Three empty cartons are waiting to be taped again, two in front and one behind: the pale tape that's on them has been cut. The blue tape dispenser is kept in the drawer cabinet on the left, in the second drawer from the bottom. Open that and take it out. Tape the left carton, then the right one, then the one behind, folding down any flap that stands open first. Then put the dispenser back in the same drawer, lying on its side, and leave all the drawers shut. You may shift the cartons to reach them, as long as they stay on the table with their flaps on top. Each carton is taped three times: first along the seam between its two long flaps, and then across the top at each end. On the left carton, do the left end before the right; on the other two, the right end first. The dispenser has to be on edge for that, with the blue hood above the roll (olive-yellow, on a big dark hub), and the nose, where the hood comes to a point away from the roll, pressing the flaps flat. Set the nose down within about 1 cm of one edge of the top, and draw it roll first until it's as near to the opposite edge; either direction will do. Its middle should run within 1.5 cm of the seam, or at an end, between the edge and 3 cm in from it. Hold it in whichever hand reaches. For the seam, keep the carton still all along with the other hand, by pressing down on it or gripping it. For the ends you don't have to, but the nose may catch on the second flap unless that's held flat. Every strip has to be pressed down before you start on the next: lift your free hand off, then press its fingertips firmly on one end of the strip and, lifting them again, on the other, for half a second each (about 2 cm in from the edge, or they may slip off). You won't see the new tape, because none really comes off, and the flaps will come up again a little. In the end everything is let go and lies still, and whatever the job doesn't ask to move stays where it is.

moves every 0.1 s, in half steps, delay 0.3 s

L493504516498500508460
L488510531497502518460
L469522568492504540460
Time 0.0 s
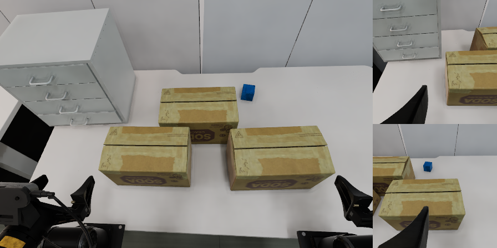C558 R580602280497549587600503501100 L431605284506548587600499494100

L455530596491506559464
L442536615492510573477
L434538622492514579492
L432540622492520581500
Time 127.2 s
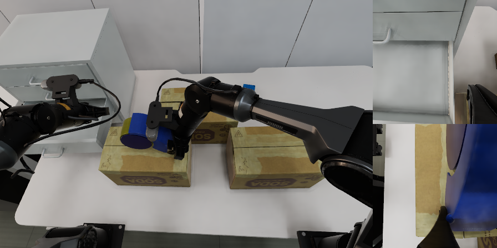C558 R482630317459591502506501600058 L426617337500577564600497504000

R498498502 L500492504
L500494504
L500496502
hold
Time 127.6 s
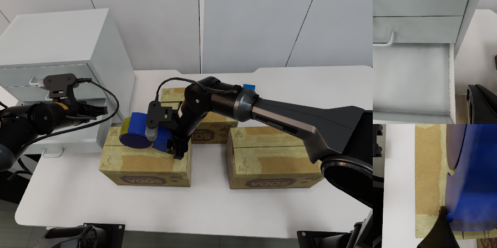C558 R482630317458591502506500600058 L426615338500576565600497503000

hold
hold
R498504498500500494490
R498510498499500488490
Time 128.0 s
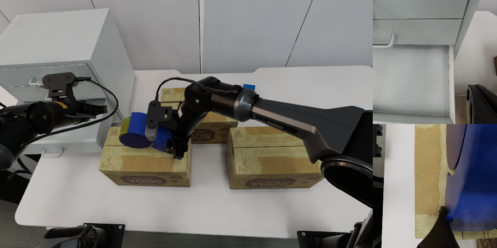C558 R482630317458591502506500600058 L426615338500576565600497503000

R498524496497500478490
R506538494494500466490
R510540493494500466490
R512536493497500472490
R514524495497500482490
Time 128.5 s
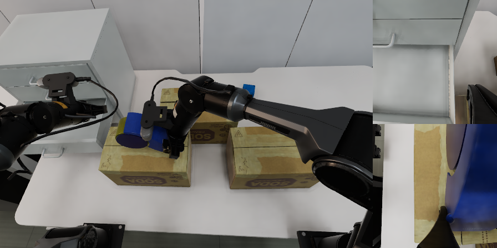C558 R479631318463593502505500600058 L426615338500576565600497503000

R512516497497500488490
R514512497497500490518
R514512497497500490518
R512512497498500494515
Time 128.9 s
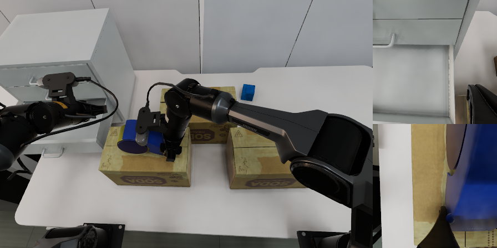C558 R479635317472596501505501600058 L426615338500576566600497503000

R514514495498500498500
R510512493499500514500
R506506496500498532500
R498494500505498550500
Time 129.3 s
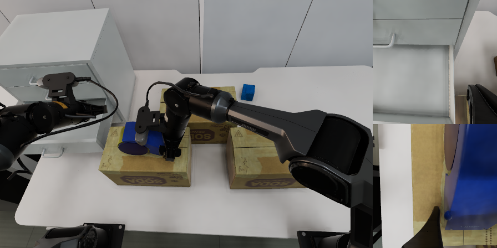C558 R480635317472596500505501600075 L426615338500576566600497503000

R496488506505500558500
R496488508506504548500
R499490512506504536500
R501492510505504522500
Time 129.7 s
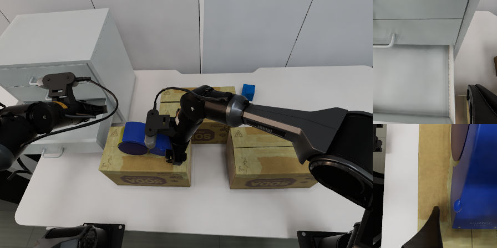C558 R481636315453588500503502600075 L426615338500576566600497503000

R502494506503502510500
R502498504
R504500504
R504500504
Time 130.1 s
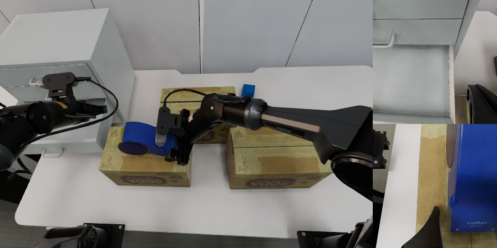C558 R480634316440580502504501600075 L426615338500576566600497503000

R504500504
R504500502
hold
hold
hold
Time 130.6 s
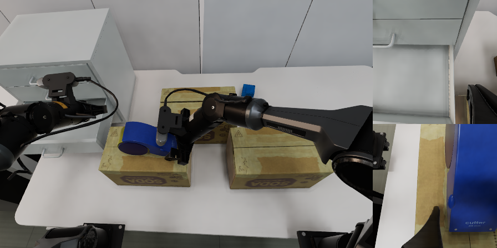C558 R480634316439579502505500600075 L426615338500576566600497503000

hold
R496500502
R494498504502500500500
R492498504
R488498505
R490498505502500500460
R494500504502500500460
R496504502502498498460
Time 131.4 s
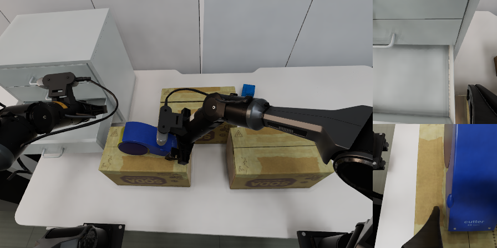C558 R480634317439579503505500600075 L426615338500576566600497503000

R496504502502498498460
R496504502500500498460
R496504500500500498460
R498504500
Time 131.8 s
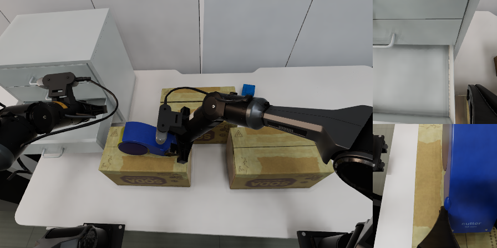C558 R479633317438579504505499600058 L426615338500576566600497503000

R498504498
R500504498
R500504498
R500504498
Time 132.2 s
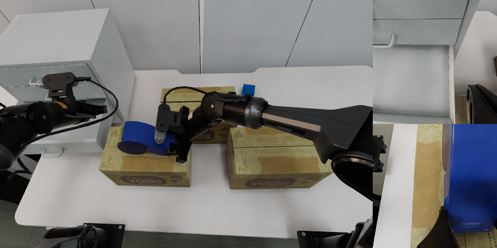C558 R479633318439579504505499600058 L426615338500576566600497503000

hold
R502498498500498504490
R502492498500498508490
R508478502501498520490
R514464503500500530490
R539452528500502532490 L516502503502508502500
R561440557504504530490 L530504504504518504500
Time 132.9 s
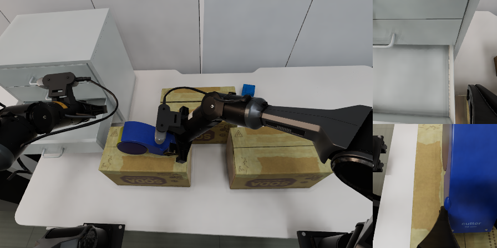C558 R479633317437577503504499600058 L426615338500576566600497503000

R590444585503506520490 L565508511512538509500
R611456594503504512490 L595512513519554515500
R621466598502504508490 L617520516527564525500
R625470600506502506490 L625526520534564530500
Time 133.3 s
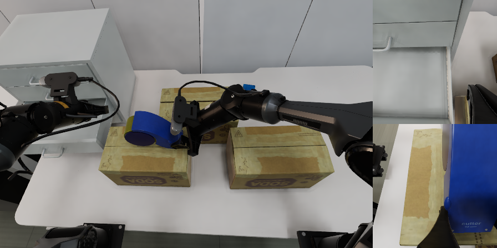C558 R488629326427569505507499600058 L429615339504574567600499495000

R629478596504502504490 L633534519538562534500
R633482591504502504490 L639536515540560536500
R622492576500502506490 L649528508542560536500
R609498563500502508490 L656522504544560538500
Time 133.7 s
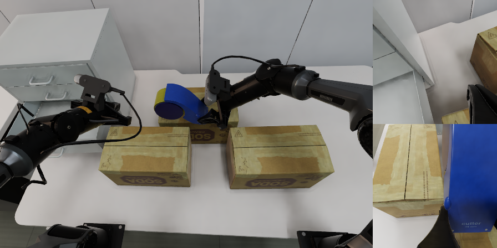C558 R509627344427567510512499599058 L450618342521563575590518460000

R572498534498500508490 L660516502542556542500
R541494516500498508490 L660514500542552544500
R512486501502496506490 L652514500541548550500
R500480496502494506490 L646518499541544554500
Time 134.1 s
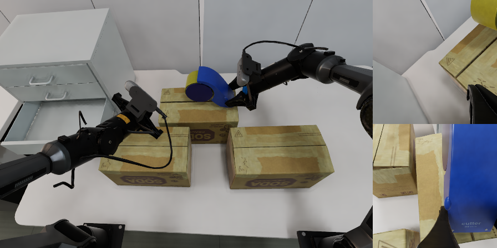C558 R529629356426566512517500599058 L476621343537551578565546439000

R498478496502496506490 L626530494541538560500
R496478496502496506490 L610542488541536562500
R496480496502496506490 L581546488537530560500
R496480496502496506490 L561546487535524556500
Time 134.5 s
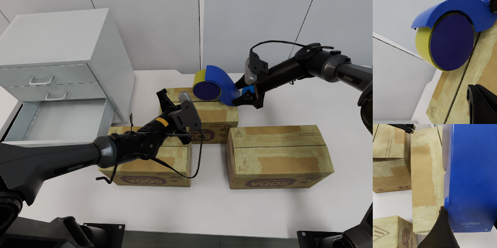C558 R531630357426566512516500599058 L501624342545545577529574440000

R496482498 L538534492526516541500
R498484500 L520524495517510527500
R500488502 L510514497509504514500
R500490502 L506508498502502506500
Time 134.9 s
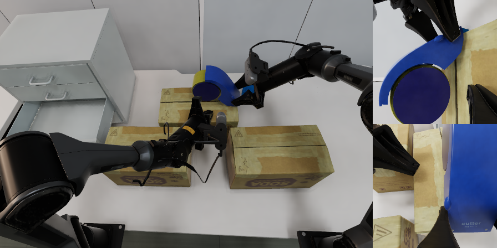C558 R531629356425566510514500599058 L512630341545544578497588452000

R500494502 L504508498
L504508500
L504508498
L504508498
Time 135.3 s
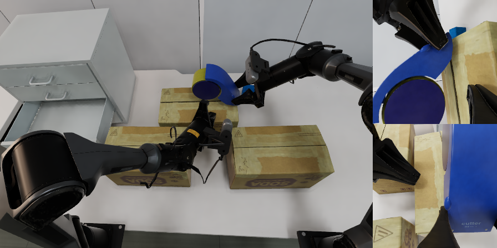C558 R531628356424564510514500599058 L513631340543543579488590457000

L502508498
L502506498
hold
hold
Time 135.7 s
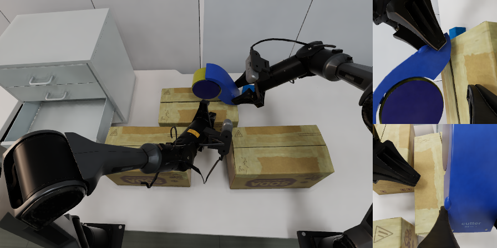C558 R531628356424564511514500599058 L513632340543544579488590457000

hold
hold
R502504500 L502504500
R504508500 L502512500
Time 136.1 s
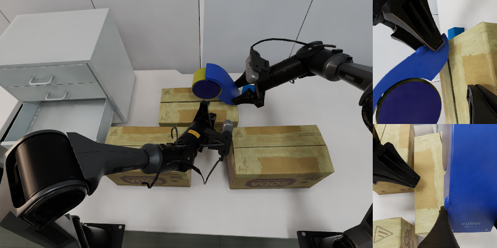C558 R531628356424564511514500599058 L513632340543544579488589457000

R504518500 L502522498
R506528498 L502528498
R504534498 L500530494498502502500
R502538498 L496530492496502504500
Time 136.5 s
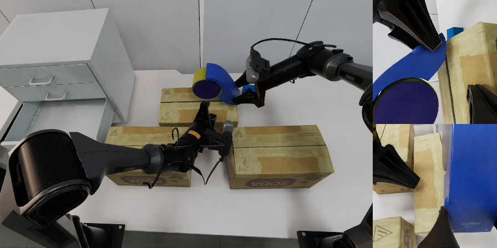C558 R531628357424564511513499599058 L514634340543544579489589456000

R502534500496504498490 L496522492496502504500
R500528500496504498490 L494522492496502506500
R490522501 L494522492496502506500
R478522501 L494520492496502506500
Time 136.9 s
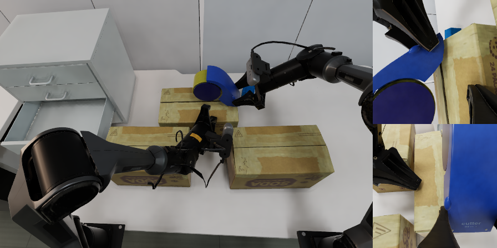C558 R531630356423563511513499599058 L514636340543544579489589456000

R464520502496500500490 L494520492496502506500
R450518501 L494522492496502506500
R444516501 L494520492496502506500
R444514503 L494520492496502506500
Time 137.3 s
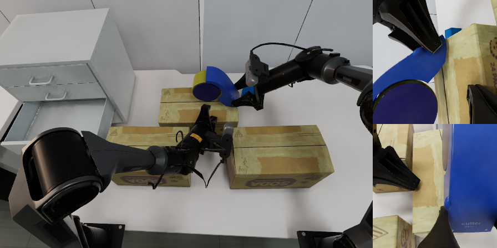C558 R529631356423563511513498599058 L514636340543544579489589457000

R444512505498500500490 L494518492496502504500
R444512507 L496518494496502504500
R444510505 L496516494494502504500
R444512505496502500490 L496516496494500502500
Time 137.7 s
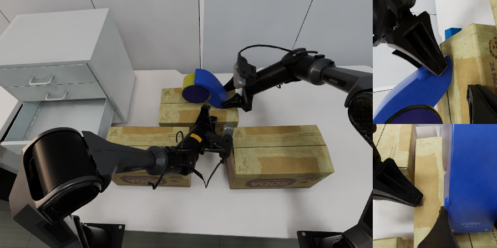C558 R520632356423563509511499599058 L514636340543543579489590457000

R442512505 L496514496
R442512505498502500490 L496512496
R442510505498502500490 L498512496
R444510505498500500490 L498510496
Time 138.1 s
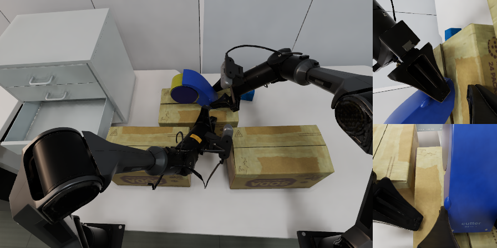C558 R511632356422562508509499600058 L514636340544543579488590458000

R444510507 L498508496
R444510507 L500508498
R444512505498502500490 L500508498
R444512505 L500506498
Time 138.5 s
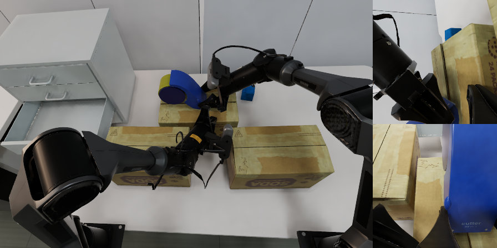C558 R503632357421562507508499600058 L514636340544543579488590458000

R446514505500500500490 L500506496
R444512505 L500506496
R444510505 L500506498
R444510505500502498490 L500506498
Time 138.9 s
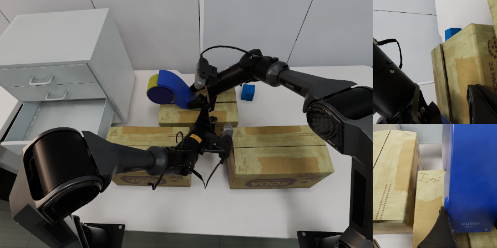C558 R494631357420560505507500600058 L514636340544543579488590458000

R444512507 L500506498
R446514507500500498490 L500506498
R446514507 L500506498
R446512505 L502506496
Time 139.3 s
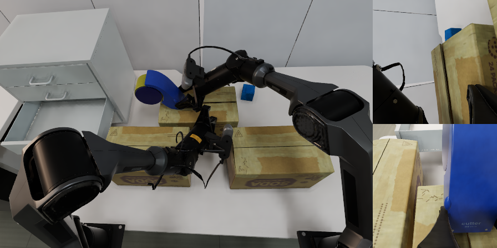C558 R484631357419559504506500600058 L514636340544543579488590458000

R446512503500500498490 L502506496
R446512503 L500506498
R452512502 L500506498
R458512500 L500506498
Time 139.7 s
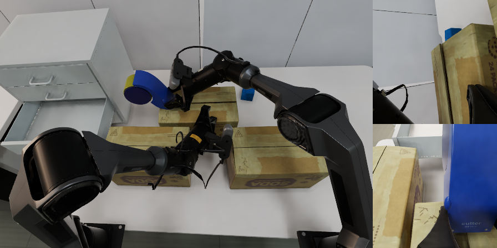C558 R476631358419559504505500600058 L514636340544543579488590458000

R468512498500500496490 L500506498
R476510497 L500506498
R488506499 L500506498
R494502498 L500506498
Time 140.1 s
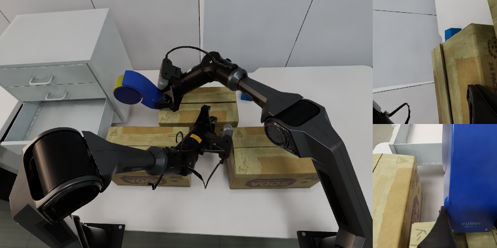C558 R468631359419558504505500600058 L514636340544543579488590458000

R504492494 L500496500
R509482490 L502484500500500500500
R509480488 L502478500
R510484492 L500474500
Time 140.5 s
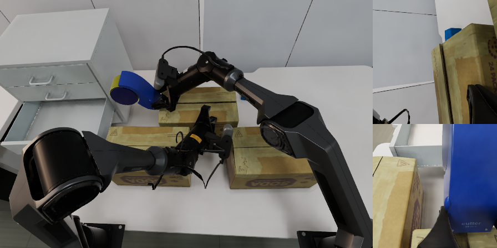C558 R467631358419559503504501600058 L514636340544543579488590458000

R508492494 L500470504504498498500
R506498496 L500464506506498496500
R506498498 L500458508508498494500
R506498498 L501456510508498494500
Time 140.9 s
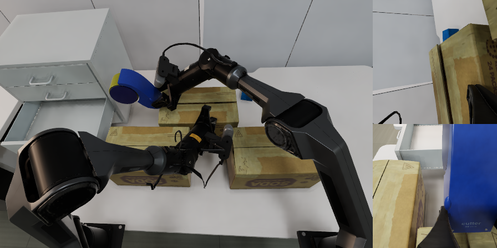C558 R468627356419559503504501600058 L514636339543546578485589456000

R504498500 L503452510508498494500
L503450510510498493500
L503450512512496491500
L505450514512496491500
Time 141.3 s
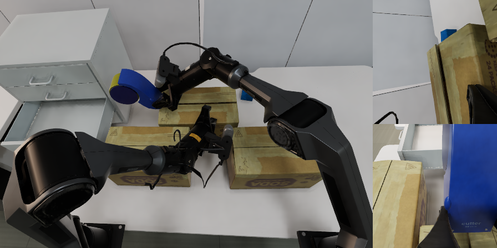C558 R469627355419559502504501600058 L514636339544547577485588455000

L503450516512496491500
L503450516514496491500
L505450516514496491500
L505454514512496491500
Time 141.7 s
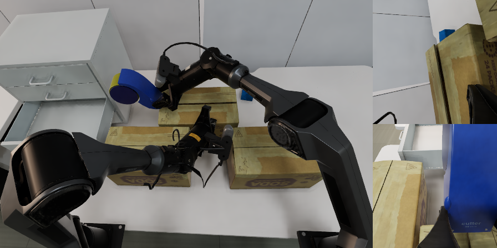C558 R469626355419559502504501600058 L513636338543549576484587454000

L505454516514496491500
L505460516512498491500
L505468514510498493500
L505478510508498496500
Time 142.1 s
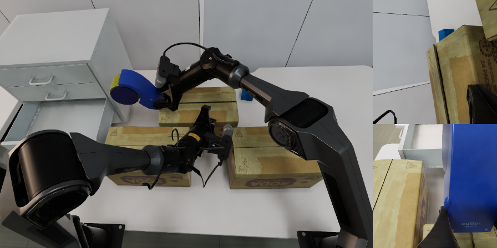C558 R469627355420560502504501600058 L513636338543549576484587453000

L504488504
L500496502
hold
hold
